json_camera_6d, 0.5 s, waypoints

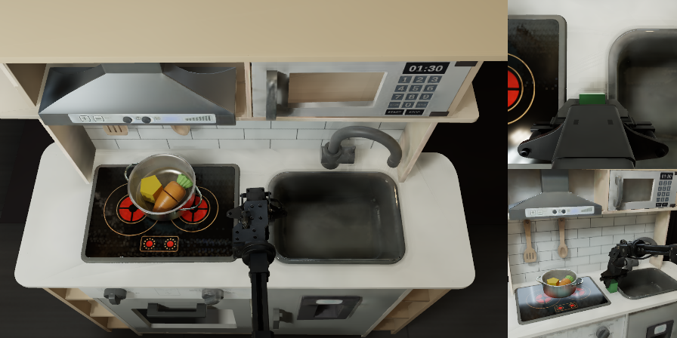R 6 82 909, 1 12 99, 100 0 -1, 26. Camera 869, -2 -46 -89
{"arm": {"position": [0.006, 0.082, 0.909], "rotation": [-0.003, -0.993, 0.121, 1.000, -0.005, -0.011], "gripper": 0.026}}

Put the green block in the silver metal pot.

{"arm": {"position": [-0.029, 0.047, 0.865], "rotation": [-0.115, -0.986, 0.123, 0.993, -0.111, 0.040], "gripper": 0.000}}
